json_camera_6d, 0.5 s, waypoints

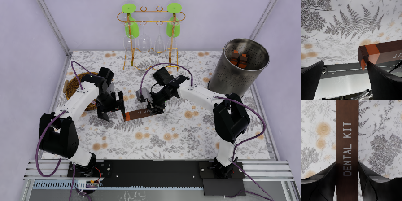R -4 51 938, -68 51 52, -24 -83 50, 34. L -166 75 919, 23 47 85, 95 -29 -10, 79. Camera 943, -1 -50 -86
{"right": {"position": [-0.004, 0.051, 0.938], "rotation": [-0.691, -0.218, -0.690, -0.241, -0.830, 0.503], "gripper": 0.034}, "left": {"position": [-0.166, 0.075, 0.919], "rotation": [-0.200, -0.834, 0.515, 0.952, -0.289, -0.098], "gripper": 0.079}}

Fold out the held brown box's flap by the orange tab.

{"right": {"position": [-0.004, 0.050, 0.938], "rotation": [-0.690, -0.218, -0.690, -0.241, -0.830, 0.503], "gripper": 0.024}, "left": {"position": [-0.204, 0.095, 0.930], "rotation": [-0.339, -0.768, 0.544, 0.915, -0.403, 0.002], "gripper": 0.080}}
